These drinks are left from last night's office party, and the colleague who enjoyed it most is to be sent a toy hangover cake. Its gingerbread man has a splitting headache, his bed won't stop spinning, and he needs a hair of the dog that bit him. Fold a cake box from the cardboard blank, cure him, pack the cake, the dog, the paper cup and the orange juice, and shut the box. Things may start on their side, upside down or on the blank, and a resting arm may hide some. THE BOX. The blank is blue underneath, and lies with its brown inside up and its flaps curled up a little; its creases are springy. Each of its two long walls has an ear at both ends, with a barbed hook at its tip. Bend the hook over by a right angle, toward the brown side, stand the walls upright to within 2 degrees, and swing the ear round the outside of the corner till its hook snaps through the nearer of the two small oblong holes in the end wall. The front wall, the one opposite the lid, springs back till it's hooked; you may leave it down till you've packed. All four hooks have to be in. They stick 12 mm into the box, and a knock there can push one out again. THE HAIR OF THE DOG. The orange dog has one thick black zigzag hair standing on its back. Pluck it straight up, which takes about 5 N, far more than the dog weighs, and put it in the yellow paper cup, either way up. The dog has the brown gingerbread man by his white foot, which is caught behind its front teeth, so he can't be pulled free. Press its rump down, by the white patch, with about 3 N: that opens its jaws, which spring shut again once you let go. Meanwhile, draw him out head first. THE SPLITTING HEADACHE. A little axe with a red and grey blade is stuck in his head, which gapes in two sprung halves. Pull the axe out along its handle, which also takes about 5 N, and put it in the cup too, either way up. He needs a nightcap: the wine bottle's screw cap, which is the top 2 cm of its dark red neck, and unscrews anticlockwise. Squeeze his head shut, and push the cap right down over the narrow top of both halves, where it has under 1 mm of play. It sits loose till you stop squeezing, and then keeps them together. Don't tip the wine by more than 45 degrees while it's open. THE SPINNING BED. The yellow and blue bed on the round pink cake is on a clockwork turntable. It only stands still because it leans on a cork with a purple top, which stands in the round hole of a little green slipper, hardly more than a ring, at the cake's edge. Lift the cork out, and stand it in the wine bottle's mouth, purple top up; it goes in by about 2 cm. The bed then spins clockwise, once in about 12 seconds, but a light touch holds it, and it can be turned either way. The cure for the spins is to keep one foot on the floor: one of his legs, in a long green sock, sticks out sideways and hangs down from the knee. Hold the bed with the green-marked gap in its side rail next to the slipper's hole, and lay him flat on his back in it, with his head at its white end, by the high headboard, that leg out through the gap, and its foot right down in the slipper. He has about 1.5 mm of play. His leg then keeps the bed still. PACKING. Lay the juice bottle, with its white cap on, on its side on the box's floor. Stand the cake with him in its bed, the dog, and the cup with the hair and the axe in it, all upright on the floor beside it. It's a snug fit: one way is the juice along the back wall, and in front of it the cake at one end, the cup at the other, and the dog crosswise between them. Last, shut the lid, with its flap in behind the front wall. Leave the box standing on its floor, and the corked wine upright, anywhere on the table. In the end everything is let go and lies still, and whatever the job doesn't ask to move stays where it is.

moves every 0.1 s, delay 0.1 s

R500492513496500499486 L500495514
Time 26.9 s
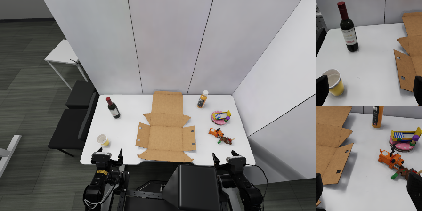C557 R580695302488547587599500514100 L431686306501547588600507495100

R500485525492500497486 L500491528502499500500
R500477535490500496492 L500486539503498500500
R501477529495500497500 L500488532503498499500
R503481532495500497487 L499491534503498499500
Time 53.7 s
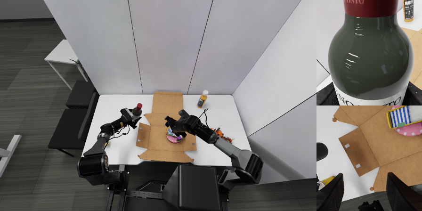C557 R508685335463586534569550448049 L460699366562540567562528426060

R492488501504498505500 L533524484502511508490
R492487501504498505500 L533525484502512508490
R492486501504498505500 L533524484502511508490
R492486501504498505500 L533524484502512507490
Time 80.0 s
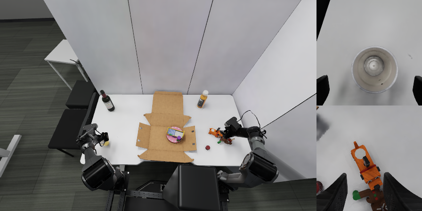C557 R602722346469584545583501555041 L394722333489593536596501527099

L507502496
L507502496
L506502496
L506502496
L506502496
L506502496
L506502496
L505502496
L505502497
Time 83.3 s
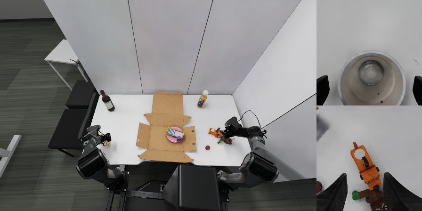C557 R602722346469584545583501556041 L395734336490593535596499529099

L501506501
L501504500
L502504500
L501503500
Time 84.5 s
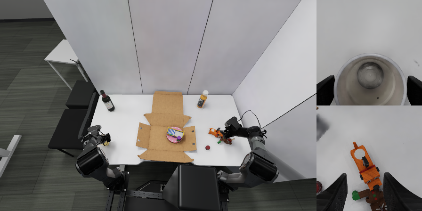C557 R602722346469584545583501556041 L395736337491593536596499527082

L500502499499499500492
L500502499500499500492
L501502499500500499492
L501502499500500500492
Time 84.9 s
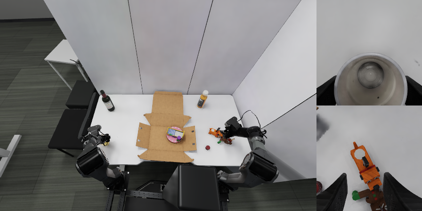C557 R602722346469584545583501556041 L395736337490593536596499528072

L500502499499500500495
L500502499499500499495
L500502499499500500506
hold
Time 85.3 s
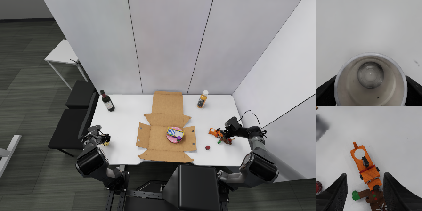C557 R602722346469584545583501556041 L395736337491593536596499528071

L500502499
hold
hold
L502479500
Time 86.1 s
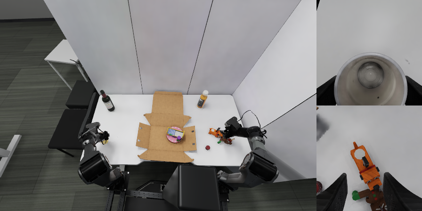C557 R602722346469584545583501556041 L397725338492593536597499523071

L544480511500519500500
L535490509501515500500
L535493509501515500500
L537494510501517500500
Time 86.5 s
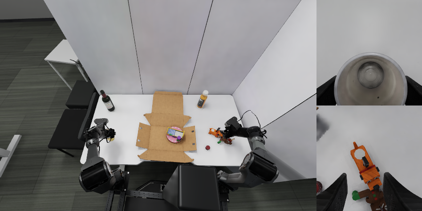C557 R602722346469584545583501556041 L410719341500593536600499504071

L533495508501515500500
L535496508501516500500
L538495510501517500500
L533495509501515500500
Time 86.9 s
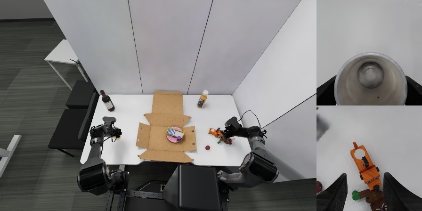C557 R602722346469584545583501556041 L421719343506593535599498487071

L533495510502516500500
L536497511501518500500
L532497510501516500500
L535497511501516500500
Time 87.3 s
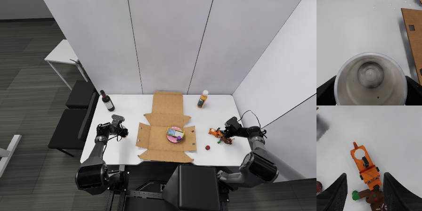C557 R602722346469584545583501556041 L433719345512593534595498469071

L538497512501517500500
L533497511501515500500
L533496512502516500500
L537496513502518500500
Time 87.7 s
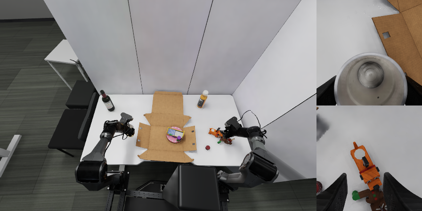C557 R602722346469584545583501556041 L444719348518593530588498453071

L532496511502516500500
L535496511501516500500
L538496512501517499500
L534496510501515499500
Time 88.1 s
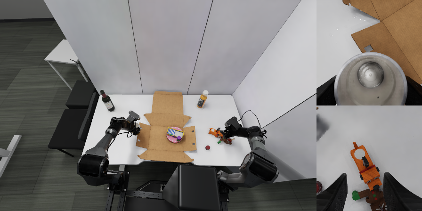C557 R602722346469584545583501556041 L455719351523593528579499438071

L536497509501517499500
L539497509500518499500
L535497508500516499500
L537496507500516499500
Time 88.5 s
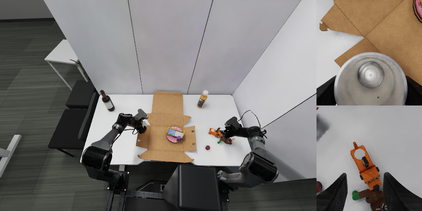C557 R602722346469584545583501556041 L466720354527593524566500425071

L539496508500518498500
L534496507500515498500
L536497507499516498500
L540499507499517499500
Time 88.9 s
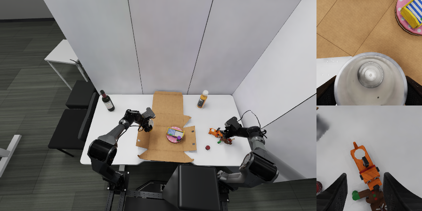C557 R602722346469584545583501556041 L477720357531593519552500415071

L536499506500516499500
L534507505500514499500
L530514504500512499500
L525514503499509498500
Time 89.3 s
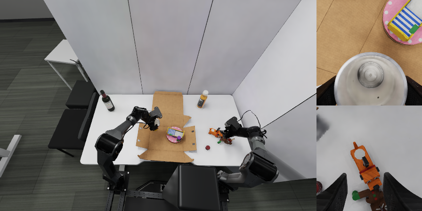C557 R602722346469584545583501556041 L488722359533594513537499407071

L519515502500506498500
L514513503501502498500
L511512504502501498500
L509510503
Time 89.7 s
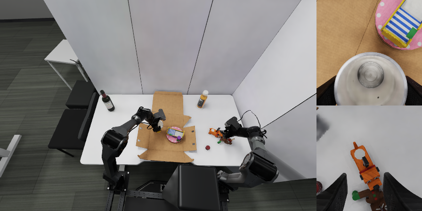C557 R602722346469584545583501556041 L493729359534594509532498405071

L507509501
L505508499
L505507499
L504507499
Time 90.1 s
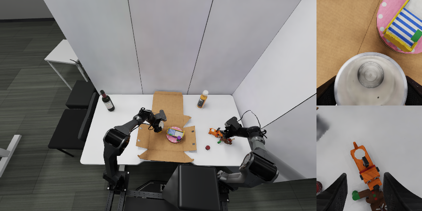C557 R602722346469584545583501556041 L494732359534594510532499405071

L504507499
L503507499
L503504499
L503501499
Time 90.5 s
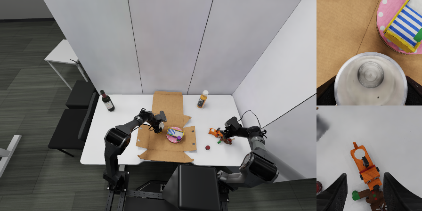C557 R602722346469584545583501556041 L494735360534593510532499405071

L502501498
L502501498
L502501498
L502500498
L502501498
L501501498
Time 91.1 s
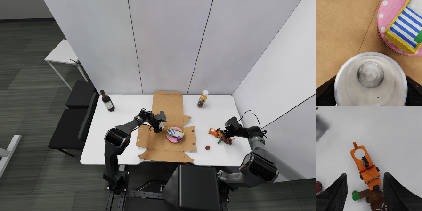C557 R602722346469584545583501556041 L495735360535593511532499405071

L501500498
L501501498
L501501498
L501500498
L501500498
L501501498
L501501498
L501500498
L501500498
L501501498
L501500498
L501501498
L501501498
L501501498
L501501498
L501500498
L501500498
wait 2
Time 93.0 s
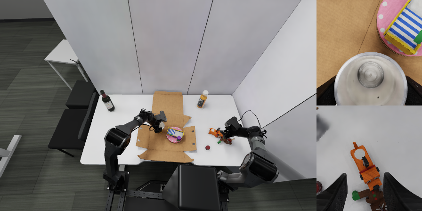C557 R602722346469584545583501556041 L495735360535593511531499405071

L500500498500500500517
L500500498500500500517
R497508503 L499485499500500500511
R494515507 L497468501
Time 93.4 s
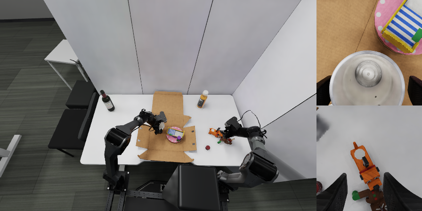C557 R602722346469584545583501556041 L495736359535593510531498405087

R494515507 L497466501
R493518508499499499500 L496458501
R491521508 L495454502
R492518506 L495460502
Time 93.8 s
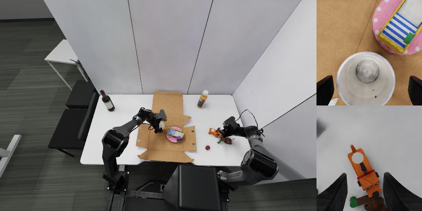C557 R601725349469584545583501555041 L495729358535593509531498405088

R492518506 L509468498503499495495
R492519507 L524477495504498491495
R492519506 L529481495505497490500
R494513503 L535487492505495488493
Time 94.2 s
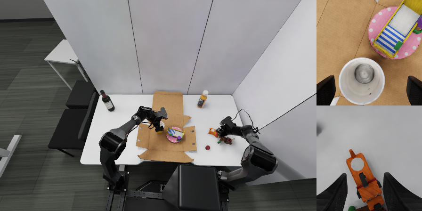C557 R599731352469584544583501556041 L498720356539591510530498405083

R497507500 L538492491505494487493
R498504498 L541494490506493486500
R498504497 L542495489506491486492
R498504497 L541494487506490485492
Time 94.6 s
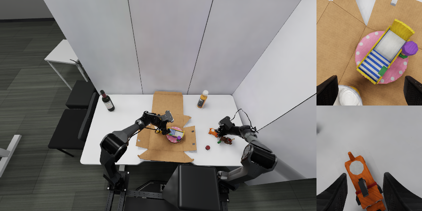C557 R598733353469584545583501556041 L510720351549586515534497406075

R498504497 L537493488505489486495
R498504497500500500460 L534493485506487485491
R498504497500500500460 L533493483506483484492
R498504497499500500473 L525495481507480485488
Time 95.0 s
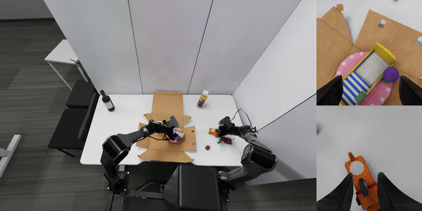C557 R598733353469584545583501556018 L522722344558578525543496410064

R498503497499500500492 L517495481508478486491
R499503497 L503495483509477489487
R499503497 L493496485509477491491
R498503497 L491494493507483494495
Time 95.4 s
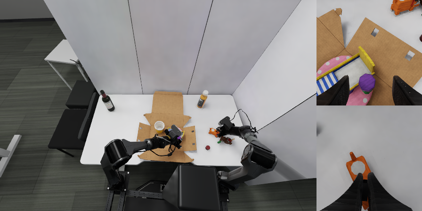C557 R598733353468584545583501556005 L527725336559569542561496421048

R498503498 L493497499506489496500
R498503497 L496500502504493496500
R499503497 L497503502503495497500
R499503497 L499505501503497498500
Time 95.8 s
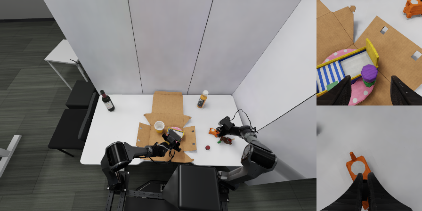C557 R598733353468584545583501556005 L524727334555565553571498429045

R498503497 L500505501502498498500
R498503498 L500504501502498498500
R498503497 L500503502502498498500
R498503497 L500503501502498498500
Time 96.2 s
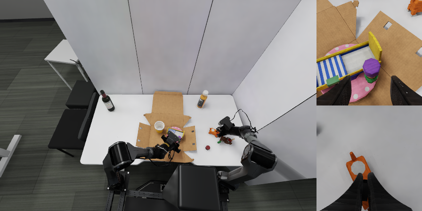C557 R598733353468584545583501556005 L523730333553564555573499431045

R498503497 L501502501502498498500
R498503497 L502500501
R498503497 L502497502
R499503497 L502496503
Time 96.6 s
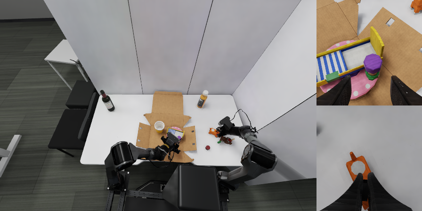C557 R598733353468584545583501556005 L522732333552564557574499433045

R499503498 L503495503
R499502498 L503495503
R499502498 L502495503
R499502498 L502495503
R500502498 L502495503
R499502498 L502495503
R500502498 L502495503
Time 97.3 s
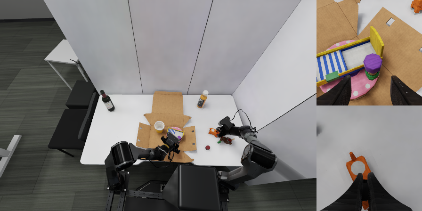C557 R598733353468584545583501556005 L522732333552564557574499433045

R500502498 L502495503
R500502498 L502496502
R500502498 L501497502
R499502498 L501497502
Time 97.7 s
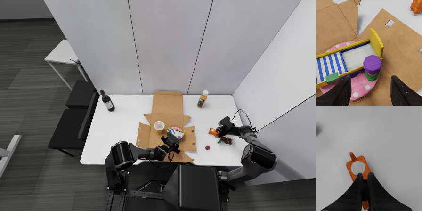C557 R598733353469584545583501556005 L523732333553563557574499433045

R499502498 L501497502
R499502498 L501497502
R499502498 L501497502
R499502498 L501497502
R499502498 L501497501
R499502498 L501498502
R499502498 L501497502
R499502498 L501497501
R500502499 L501498501
R500501499 L501498502
L501498502
L505501506
L509505510
L509504509
L509505510
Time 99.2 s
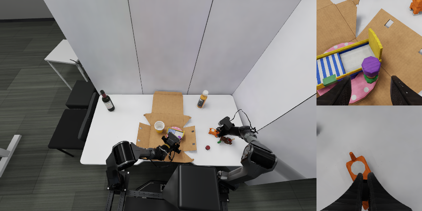C557 R598733353469584545583501556005 L524733334553563557574499432045

L509504511
L510505511
L507502508
L506502507
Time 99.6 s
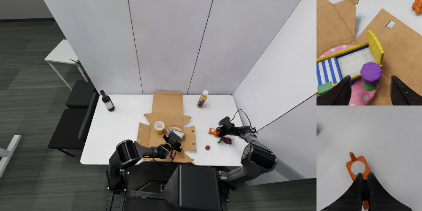C557 R598733353469584545583501556005 L526735336553563557574499432045

L506501507
L507502508
L508502508
L507503508
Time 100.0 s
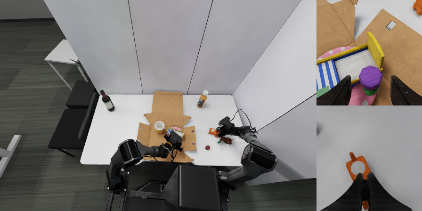C557 R598733353469584545583501556005 L528736338553563557574499432045

L505501506
L504500504
L503499503
L502499502
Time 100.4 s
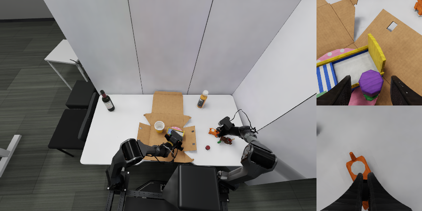C557 R598733353469584545583501556005 L529737339553563557574499432045

L502498502500500499495
L502498502501500499495
L501498502501500499491
L501499503500500499491
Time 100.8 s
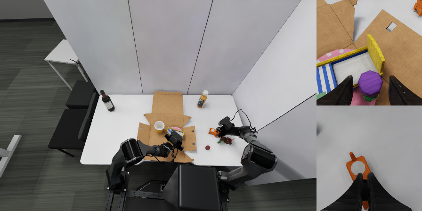C557 R598733353469584545583501556005 L529737339553562557574499432039

L500499503500500500491
L500500502500500500491
L500500502500500500491
L500500502500500500491
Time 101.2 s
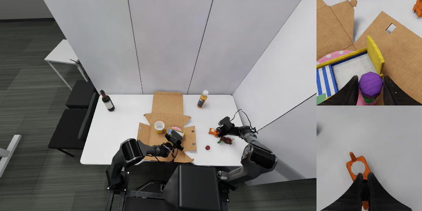C557 R598733353469584545583501556005 L529737339554562557573499432028

L500500502500500500495
L500500501500499500495
L500500501500499500495
L500500502500499500505
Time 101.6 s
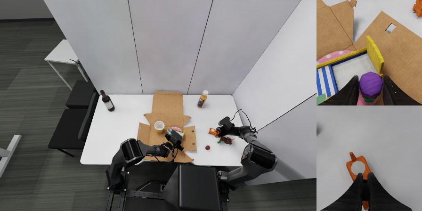C557 R598733353469584545583501556005 L529737339554562557573499432027

L500500502
L500500502
L500500502
L499500503
L500500503
L500500502
L500500502
L500500503
L499500503
L500500502
L500500502
L500500502
L500500502
L500500503
L500500503
L500500502
L500500502
L500500502
L500500503
L500500502
L500500502
L500500503
L500500502
R500496500 L500490502
R500491500 L499481502
R500485500 L500472502
R500479500 L501466502
R500469499 L502464501
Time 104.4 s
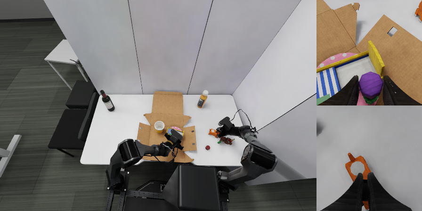C557 R597733351468585542583503556004 L529733340553562558574500433027

R501458500504500499496 L502464500
R502451501505501499496 L499464513499499497500
R503448502506501499496 L496463525498498495500
R504451503506502499496 L491468534498497493500
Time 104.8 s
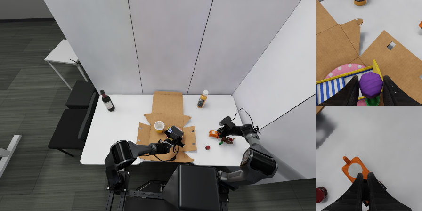C557 R596726348467586539581505558004 L528723342553562559575499434027

R504455503506502499496 L488473538499496492500
R504458503506502499496 L488477537499496492500
R503466505506502499496 L494482525499498494500
R502466505507502499496 L492481524499498494500
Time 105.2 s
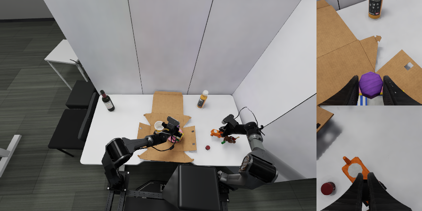C557 R596717346466586539581506558004 L524716355552559561579494439027

R500463504507502499496 L488480526500497494500
R499459503507502498496 L485477531500497494500
R500464504507502498496 L489480524500497495500
R495466504507501499496 L487480523500498496500
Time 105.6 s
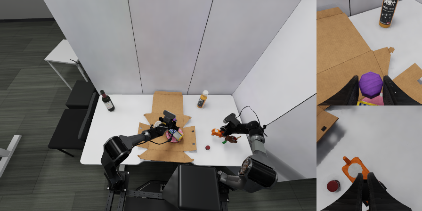C557 R595711344467586539582506558004 L519713364552557563581490443027

R489466503507501499496 L483479524500497496500
R485463503507500499496 L479477528501497495500
R488467504507501499496 L484480522501497496500
R484472505507501499496 L483480520501497496500
